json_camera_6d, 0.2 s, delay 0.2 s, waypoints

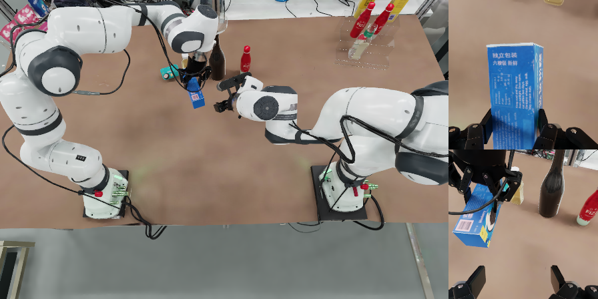R 14 -198 1041, -29 -23 93, 89 -43 17, 85. L -139 -279 1119, -24 46 85, 90 -21 37, 57. Camera 1158, -1 -37 -93
{"right": {"position": [0.014, -0.198, 1.041], "rotation": [-0.361, -0.871, -0.333, 0.886, -0.431, 0.168], "gripper": 0.085}, "left": {"position": [-0.139, -0.279, 1.119], "rotation": [-0.352, -0.862, 0.366, 0.904, -0.211, 0.373], "gripper": 0.057}}

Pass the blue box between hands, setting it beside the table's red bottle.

{"right": {"position": [-0.001, -0.202, 1.043], "rotation": [-0.356, -0.876, -0.325, 0.894, -0.421, 0.157], "gripper": 0.085}, "left": {"position": [-0.083, -0.281, 1.122], "rotation": [-0.428, -0.840, 0.333, 0.870, -0.284, 0.403], "gripper": 0.017}}
